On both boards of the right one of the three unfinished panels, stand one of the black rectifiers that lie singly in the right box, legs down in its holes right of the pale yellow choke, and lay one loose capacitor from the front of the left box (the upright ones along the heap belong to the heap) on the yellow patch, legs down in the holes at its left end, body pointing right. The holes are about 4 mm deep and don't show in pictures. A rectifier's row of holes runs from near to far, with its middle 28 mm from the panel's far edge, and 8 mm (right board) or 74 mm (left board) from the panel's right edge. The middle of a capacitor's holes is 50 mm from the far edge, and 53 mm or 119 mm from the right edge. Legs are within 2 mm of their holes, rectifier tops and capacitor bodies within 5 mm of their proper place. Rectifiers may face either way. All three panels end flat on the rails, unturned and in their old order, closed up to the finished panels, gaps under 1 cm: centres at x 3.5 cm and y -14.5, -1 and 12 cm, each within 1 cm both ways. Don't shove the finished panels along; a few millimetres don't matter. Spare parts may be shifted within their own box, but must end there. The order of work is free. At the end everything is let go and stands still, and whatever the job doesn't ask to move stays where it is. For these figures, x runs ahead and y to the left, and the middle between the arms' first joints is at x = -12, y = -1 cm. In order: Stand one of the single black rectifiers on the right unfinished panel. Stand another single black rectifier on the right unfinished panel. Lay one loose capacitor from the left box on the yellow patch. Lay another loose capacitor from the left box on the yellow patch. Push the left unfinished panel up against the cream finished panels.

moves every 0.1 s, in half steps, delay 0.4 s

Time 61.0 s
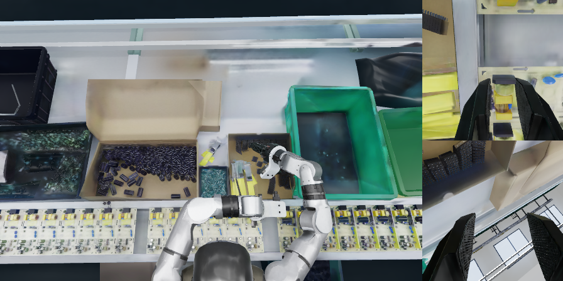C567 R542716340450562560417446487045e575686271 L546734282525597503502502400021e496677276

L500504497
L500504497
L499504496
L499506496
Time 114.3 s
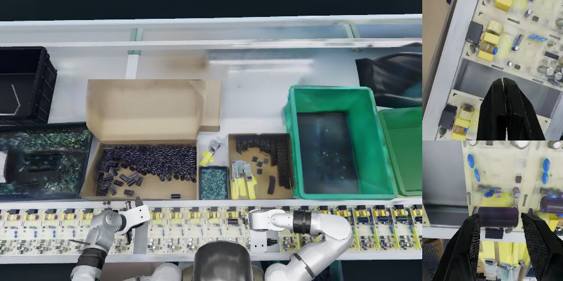C567 R538732276501599511400502492035e581672265 L448729273536593511535497406000e434665227

L486506495
L486506495
L486504495
L488502497
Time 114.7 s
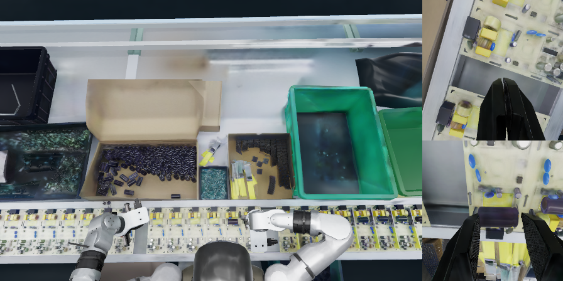C567 R538732276502599511400503491035e581671265 L447729272535593511535498406000e435665226

L493502498
L496502498
hold
hold
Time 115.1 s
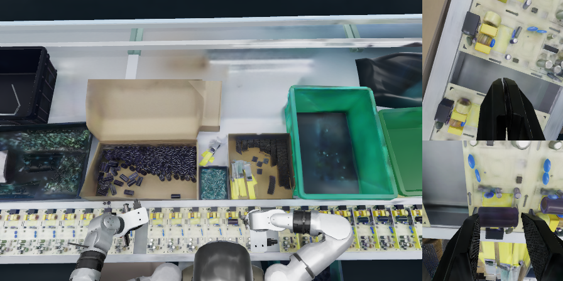C567 R538732276502599511400502491035e581671265 L446729272534593511536498407000e435665225

hold
R498502501506500501500
R500506503508500501500
R500510503508502501500
R501514502
R500510500
